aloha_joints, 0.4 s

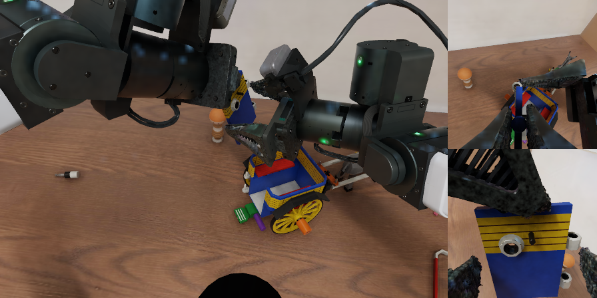R joints 21 76 52 6 -42 -27, 329 -8 296, 44 86 -24, 88 -38 27, 82. L joints -35 74 76 -33 -2 -17, 322 22 348, 72 -48 -50, -42 -88 22, 11. Camera -25 2 567, 70 4 -71, 9 -100 3
[-0.617, 1.284, 1.331, -0.572, -0.041, -0.300, 0.12, 0.363, 1.320, 0.904, 0.110, -0.726, -0.475, 0.89]

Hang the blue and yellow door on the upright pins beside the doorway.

[-0.622, 1.278, 1.331, -0.567, -0.050, -0.309, 0.04, 0.259, 1.211, 0.868, -0.006, -0.816, -0.519, 0.89]
